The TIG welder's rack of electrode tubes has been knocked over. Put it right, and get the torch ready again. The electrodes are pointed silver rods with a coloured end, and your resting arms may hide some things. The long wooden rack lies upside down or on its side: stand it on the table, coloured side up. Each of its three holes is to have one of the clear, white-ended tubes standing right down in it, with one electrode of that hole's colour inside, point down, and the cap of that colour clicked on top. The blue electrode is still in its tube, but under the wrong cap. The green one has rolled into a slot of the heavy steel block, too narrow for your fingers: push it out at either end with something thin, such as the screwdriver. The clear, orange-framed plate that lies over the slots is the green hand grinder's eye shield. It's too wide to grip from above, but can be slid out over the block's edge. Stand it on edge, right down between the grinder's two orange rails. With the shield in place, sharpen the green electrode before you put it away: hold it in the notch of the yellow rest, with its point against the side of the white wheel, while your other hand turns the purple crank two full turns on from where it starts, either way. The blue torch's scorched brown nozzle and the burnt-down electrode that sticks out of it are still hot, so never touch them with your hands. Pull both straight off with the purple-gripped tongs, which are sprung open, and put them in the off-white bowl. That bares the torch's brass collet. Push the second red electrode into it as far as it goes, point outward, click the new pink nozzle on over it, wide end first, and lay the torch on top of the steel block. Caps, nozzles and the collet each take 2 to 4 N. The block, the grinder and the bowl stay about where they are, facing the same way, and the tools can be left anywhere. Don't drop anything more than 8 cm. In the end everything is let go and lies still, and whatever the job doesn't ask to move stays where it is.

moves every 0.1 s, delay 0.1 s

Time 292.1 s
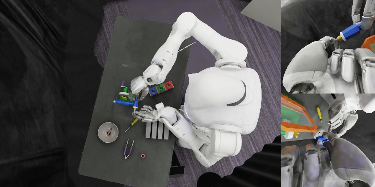C578 R493806304494585447598496482013e562752400 L488808286415454526455589509003e598813224

L501499503
L501499502
L501500502
L501500503
L501499503
L501499502
L501500502
L501500503
L500499503
L500499502
L501500502
L501500503
L501499502500501500520
L501500502500501500520
L501500502500501500511
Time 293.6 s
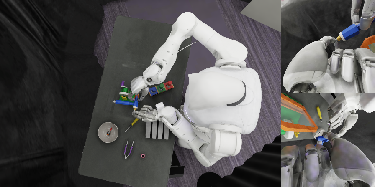C578 R493806304494585447598496482013e562752400 L489808287415454526455589509011e598813224

hold
hold
hold
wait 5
L499500492500500500520
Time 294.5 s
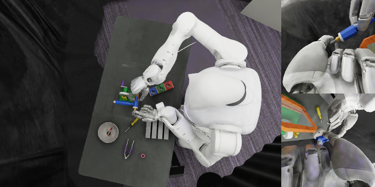C578 R493806304494585447598496482013e562752400 L489808287415454527455589510017e598813224

L497500484500500500520
L498499477498501501509e513496491
L499498473496501502500e516495489
L505496482491503505500
